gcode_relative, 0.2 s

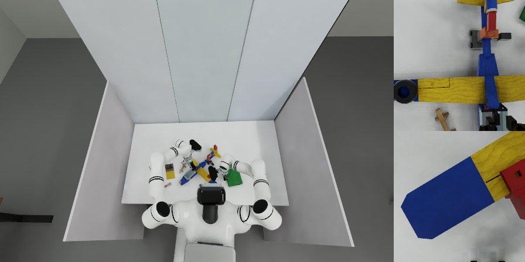R 306 -128 33, 2 -8 -100, 98 21 1, 29. L 346 100 112, -13 -12 -98, -74 -65 18, 23. Camera -90 41 1522, 46 2 -89, 0 -100 -2

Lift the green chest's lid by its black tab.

T1 G91 G1 X-0.5 Y-0.2 Z0.0 A0.0 B0.0 C0.0 S23.1
T2 G91 G1 X0.0 Y0.0 Z0.0 A0.0 B0.0 C0.0 S24.0
